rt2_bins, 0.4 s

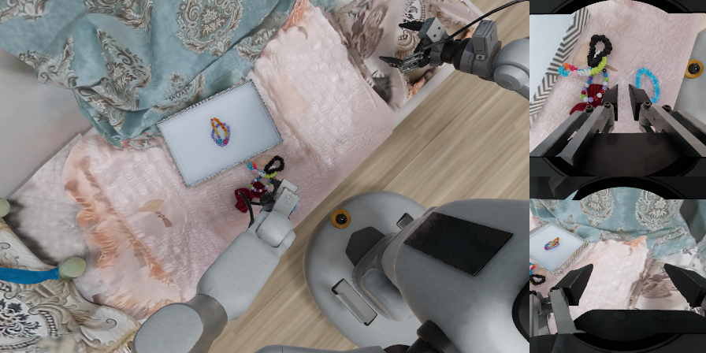R 426 -339 280, 81 20 -55, 25 -97 1, 98. L 347 114 69, 20 -32 -93, -96 -27 -11, 18. Camera 318 197 1143, 9 -8 -99, -69 -72 0

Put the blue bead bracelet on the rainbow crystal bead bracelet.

0 128 128 128 128 128 128 0 117 126 122 131 125 117 209
